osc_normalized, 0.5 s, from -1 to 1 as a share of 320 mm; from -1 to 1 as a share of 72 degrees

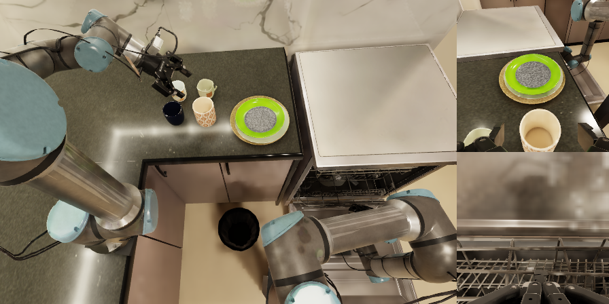R 524 -605 329, 56 20 -81, -34 94 0, 0. L 502 205 1045, 11 -69 -72, -99 -16 0, 87. Camera 33 -155 1662, 40 21 -89, 33 -94 -7

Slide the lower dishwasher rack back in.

[0.084, 0.031, 0.000, 0.000, 0.000, 0.000, 1.00, 0.000, 0.000, 0.000, 0.000, 0.000, 0.000, -1.00]
